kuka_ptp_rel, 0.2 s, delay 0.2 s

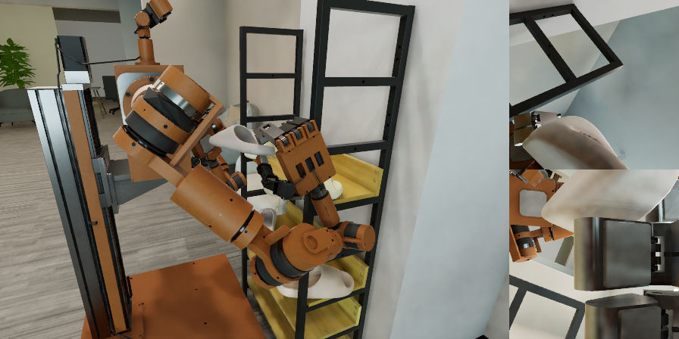R joints 138 -65 -139 -54 32 -118 67, 271 -216 1004, -12 95 -29, -45 -32 -84, 0, tips -141 -62 119, -139 -96 119, -67 -76 87, -47 -101 74. L joints -132 -86 10 54 -25 128 -153, 203 63 968, 44 -90 2, 38 21 90, 90, tips -134 48 137, -182 150 125, -158 180 123, -129 202 112. Camera -31 -916 1230, 35 87 -34, 93 -37 0

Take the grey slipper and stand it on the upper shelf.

R: PTP_REL {A1 -0.24, A2 0.28, A3 0.07, A4 -0.51, A5 -0.14, A6 0.45, A7 -0.21}
L: PTP_REL {A1 -0.26, A2 -3.78, A3 -1.64, A4 -4.00, A5 -0.70, A6 -0.58, A7 -2.20}
L: GRIP(74.0)
L: SET_thumb({thumb_x -0.5, thumb_y 3.7, thumb_z -2.5})
L: SET_index({index_x 14.2, index_y -12.3, index_z 3.3})
L: SET_middle({middle_x 14.1, middle_y -13.0, middle_z 4.1})
L: SET_ring({ring_x 13.0, ring_y -12.9, ring_z 3.7})
